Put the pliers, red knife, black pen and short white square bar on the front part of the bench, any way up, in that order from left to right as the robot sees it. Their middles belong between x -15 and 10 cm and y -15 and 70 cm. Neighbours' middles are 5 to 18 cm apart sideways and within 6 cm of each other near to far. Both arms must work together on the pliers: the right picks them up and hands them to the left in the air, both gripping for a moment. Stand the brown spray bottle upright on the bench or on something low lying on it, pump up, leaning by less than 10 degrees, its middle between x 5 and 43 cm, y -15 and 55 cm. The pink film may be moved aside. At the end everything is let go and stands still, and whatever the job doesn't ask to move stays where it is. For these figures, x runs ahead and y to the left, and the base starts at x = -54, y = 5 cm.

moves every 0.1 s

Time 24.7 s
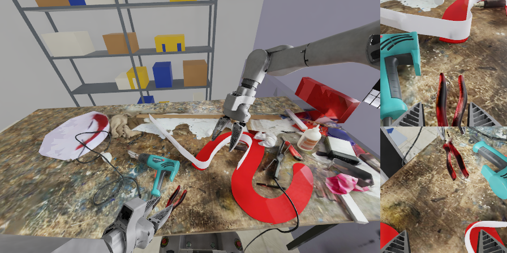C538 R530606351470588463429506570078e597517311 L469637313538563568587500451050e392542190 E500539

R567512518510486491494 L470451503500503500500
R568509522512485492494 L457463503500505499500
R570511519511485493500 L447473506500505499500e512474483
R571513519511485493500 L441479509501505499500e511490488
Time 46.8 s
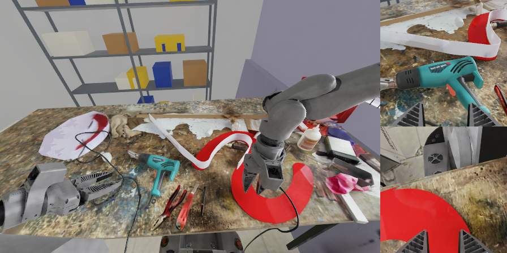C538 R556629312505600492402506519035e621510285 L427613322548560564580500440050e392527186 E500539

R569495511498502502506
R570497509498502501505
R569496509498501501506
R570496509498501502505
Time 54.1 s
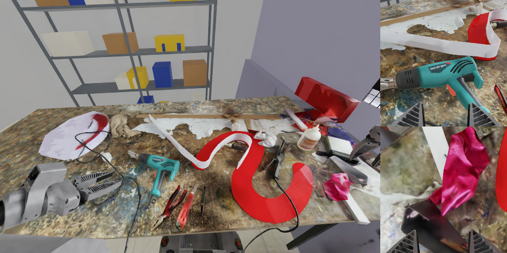C538 R669620336512599508416506553057e628513270 L427613322548560564580500440050e392527186 E500539

R505501511502503499500e499507504
R502504502
R499501501
R497499503
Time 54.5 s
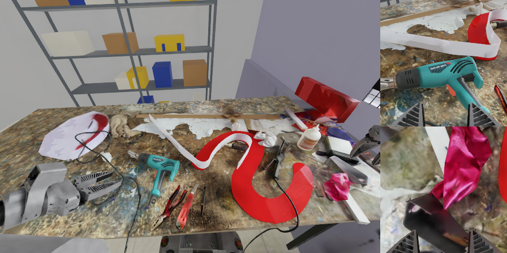C538 R671621337513599508417507555057e628514271 L427613322548560564580500440050e392527186 E500539

R497499504
R497499504
R498499503
hold
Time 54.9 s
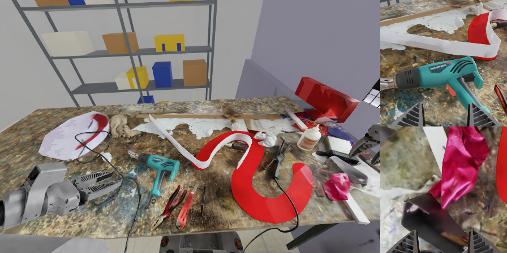C538 R670620337513599509417506555057e628514271 L427613322548560564580500440050e392527186 E500539

hold
R501503502501495500500
R503507503501491500500
R506513504500485499513
R509517505500480498513
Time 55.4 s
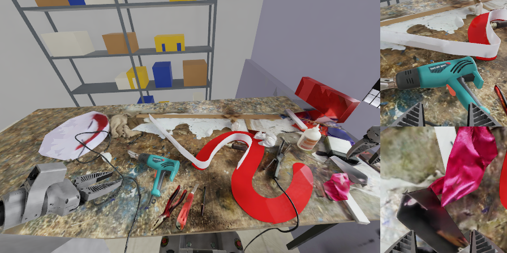C538 R672624339511599512409505541065e628515272 L427613322548560564580500440050e392527186 E500539

R510520505500477498519
R509521506500475499513
R510521506500475499518
R512522505500475498513e499521504
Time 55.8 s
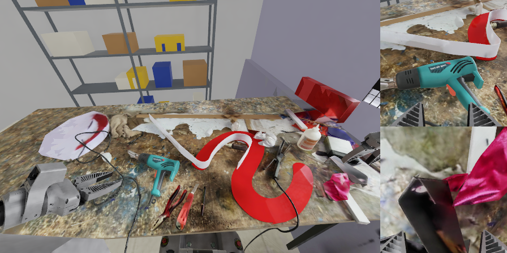C538 R677631343508598516400507507087e627518274 L427613322548560564580500440050e392527186 E500539

R511521504500477498516e499524503
R510523497500480500511
R508517498500485499510
R506512500500489499506
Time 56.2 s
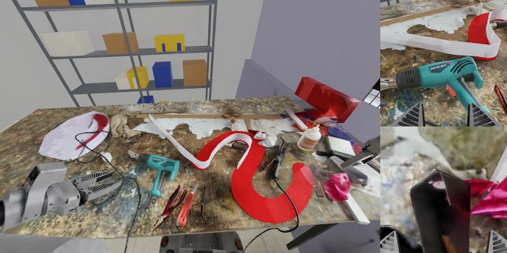C538 R681637345504598519402507482102e627525276 L427613322548560564580500440050e392527186 E500539

R503506500499494499500
R503503498
hold
R502501498
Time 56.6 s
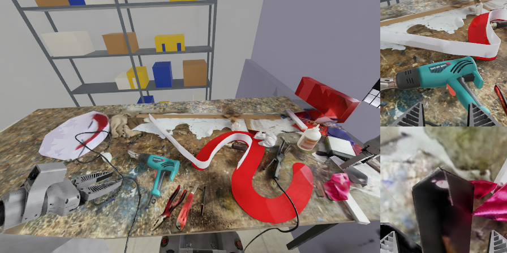C538 R682638345503598519403508479103e626527277 L427613322548560564580500440050e392527186 E500539

R502501498
R502501498
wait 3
R498504506
R496508512500498500500
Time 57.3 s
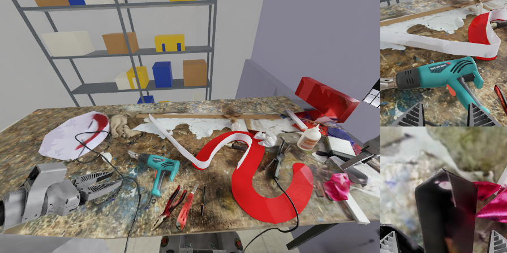C538 R682639346504598518403508478103e625528278 L427613322548560564580500440050e392527186 E500539

R493513512
R496516507
R497517504
R497518502
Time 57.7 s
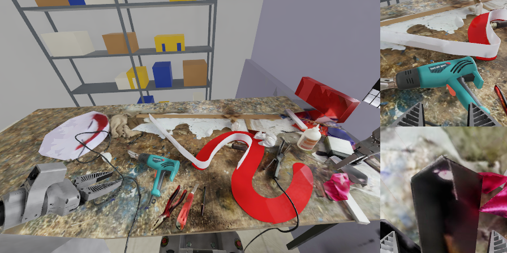C538 R682645349504598518403508477103e622536282 L427613322548560564580500440050e392527186 E500539

R497517502
R497515502
R498511500
R498505500
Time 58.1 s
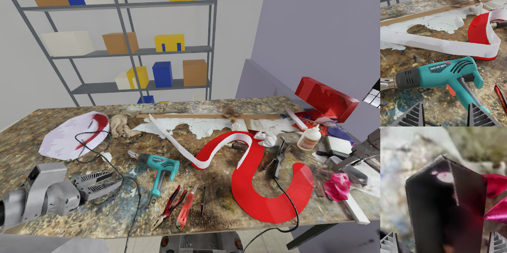C538 R682649349504598518403509477103e619543284 L427613322548560564580500440050e392527186 E500539

R498501502500500501495
R497500503501500501495
R497501502500500501493
R497500502500500501493
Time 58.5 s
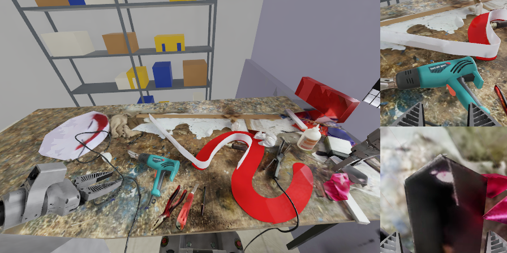C538 R681649350504598518403508477095e618545285 L427613322548560564580500440050e392527186 E500539

R498500501500500501493e501497500
R500500501500500500493e502496499
R501499501500500500493
R501499499500500500493
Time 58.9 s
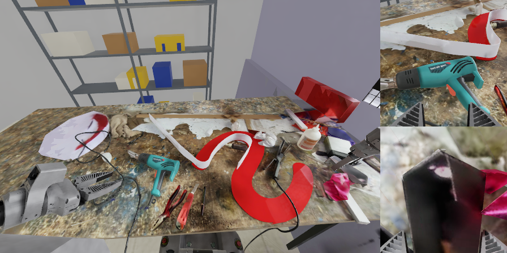C538 R681649350504598519403508476083e618545285 L427613322548560564580500440050e392527186 E500539

R501500498500500500493e502496499
R501501499500500500493e502496499
R501500500500500500493
R500499501500500500495
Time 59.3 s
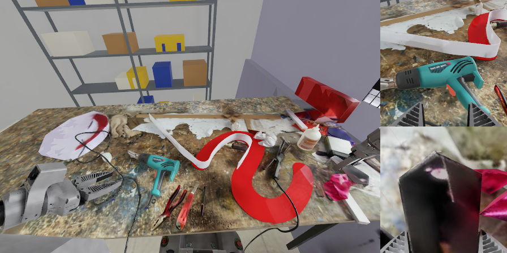C538 R681649350504598518403508476078e618545285 L427613322548560564580500440050e392527186 E500539

R499500500500500500495e502496500
R499500500500500500507e502496499
hold
hold
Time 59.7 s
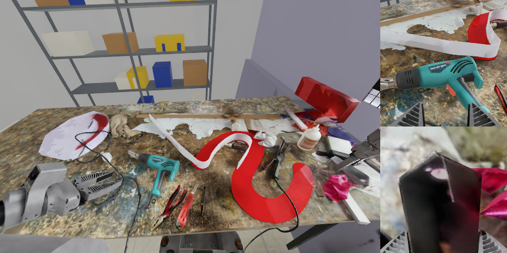C538 R681649349504598518403508476078e618545284 L427613322548560564580500440050e392527186 E500539

R499500502
hold
hold
hold
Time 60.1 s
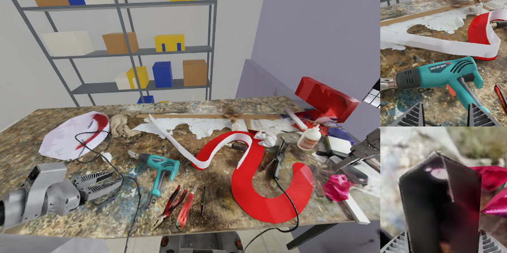C538 R681649350504598518403508476078e619544284 L427613322548560564580500440050e392527186 E500539

R502500499500497499500
R502500498501493498500
R503499498502490497500e515474486
R500500500500500500500
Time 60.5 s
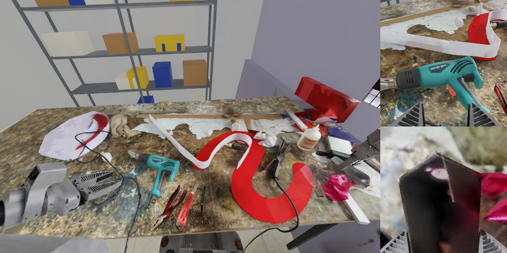C538 R681649349504598518404509473078e620542284 L427613323548560564580500440050e392527186 E500539

R500500500500500500500
R498504500
R496504500
R497502500
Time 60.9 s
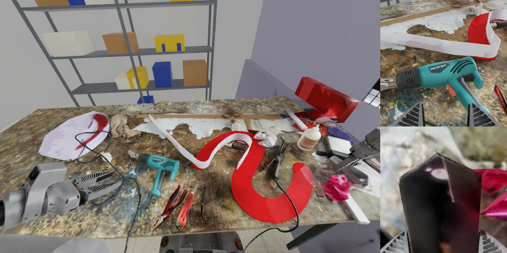C538 R681650350504598518404509473078e620541284 L427613323548560564580500440050e392527186 E500539

hold
Re499503500
Re498505500
R502503496
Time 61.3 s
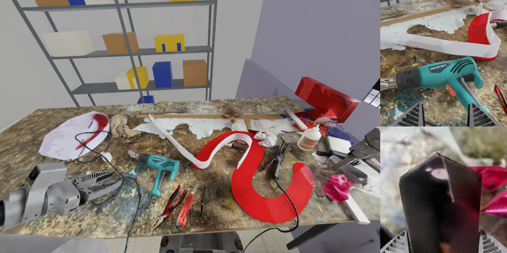C538 R681649350504598518404509473078e620541284 L427613323548560564580500440050e392527186 E500539

R501502497
hold
hold
hold
